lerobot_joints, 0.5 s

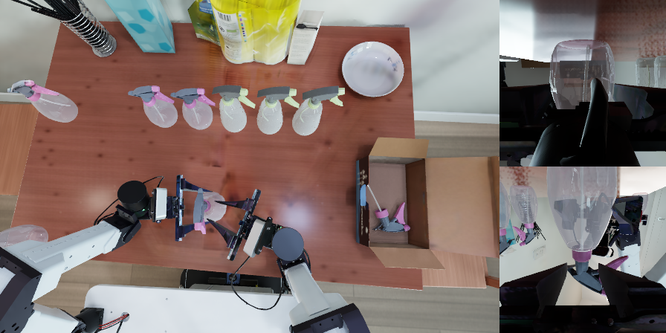R joints 21 110 28 80 -47 -3, 305 -32 134, 33 94 -1, -94 33 0, 43. L joints -26 119 44 48 58 24, 316 3 57, 9 -97 -25, 100 9 1, 76. Camera 310 -146 713, 18 7 -98, 6 -100 -6
{"right_j1.pos": 21.5, "right_j2.pos": 109.9, "right_j3.pos": 28.0, "right_j4.pos": 79.8, "right_j5.pos": -47.3, "right_j6.pos": -2.8, "right_grip.pos": 49, "left_j1.pos": -25.8, "left_j2.pos": 118.9, "left_j3.pos": 44.3, "left_j4.pos": 47.9, "left_j5.pos": 58.0, "left_j6.pos": 24.3, "left_grip.pos": 87}

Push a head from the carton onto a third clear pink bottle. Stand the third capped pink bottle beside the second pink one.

{"right_j1.pos": 13.8, "right_j2.pos": 84.4, "right_j3.pos": 19.5, "right_j4.pos": 48.7, "right_j5.pos": -38.8, "right_j6.pos": 8.3, "right_grip.pos": 49, "left_j1.pos": -19.8, "left_j2.pos": 109.3, "left_j3.pos": 40.0, "left_j4.pos": 45.2, "left_j5.pos": 50.1, "left_j6.pos": 19.1, "left_grip.pos": 41}
